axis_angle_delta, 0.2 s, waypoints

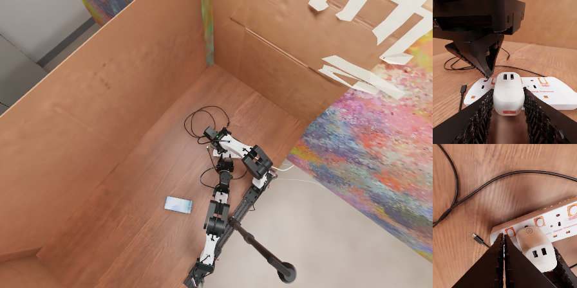R 327 -306 55, 6 -12 -99, -98 -20 -4, 0. L 264 -283 46, 55 -81 -23, -83 -56 -2, 44. Camera 137 -11 1314, 17 -23 -96, -79 -61 1

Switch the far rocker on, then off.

right position: -0.8 0.4 0.0; rotation: 0.04 0.34 -0.94 2.1
left position: -0.5 0.6 -1.4; rotation: 0.81 0.47 -0.35 2.7; gripper: 2.5
